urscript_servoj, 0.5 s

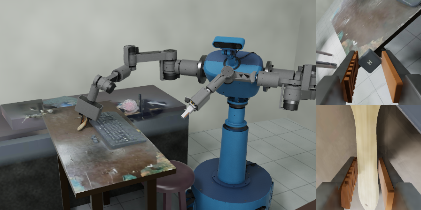R joints 44 43 -49 -114 -92 -6, 609 -704 26, -6 -41 -91, -16 91 -39, 19. L joints -60 104 -68 -68 56 -8, 622 -114 176, 57 -51 -64, -82 -25 -52, 21. Base. Camera 2054 422 784, -85 -40 -34, -42 91 0
servoj([0.7605, 0.7521, -0.8545, -1.9884, -1.6075, -0.1092]) # right
rq_move(184) # right
servoj([-1.0555, 1.8131, -1.1847, -1.1855, 0.9737, -0.1400]) # left
rq_move(174) # left
set_base([0.000, 0.000, 0.0000])

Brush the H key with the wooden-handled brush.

servoj([0.7490, 0.7521, -0.8558, -1.9887, -1.5971, -0.1040]) # right
rq_move(197) # right
rq_move(189) # left
set_base([0.000, 0.000, 0.0004])
